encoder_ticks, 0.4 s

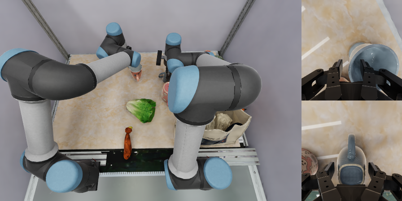R joints -179 -63 103 -130 -90 -81, 596 -163 71, 1 1 -100, 99 -14 1, 64. L joints -205 -53 87 -132 -92 -80, 701 112 79, 12 -8 -99, 81 -57 14, 34. Camera -7 -45 909, 44 0 -90, -2 -100 -1
7,1327,3215,568,1028,1125,64,-290,1445,3033,550,1005,1133,34

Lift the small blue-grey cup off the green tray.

5,1329,3216,567,1028,1123,18,-290,1445,3033,549,1005,1133,34
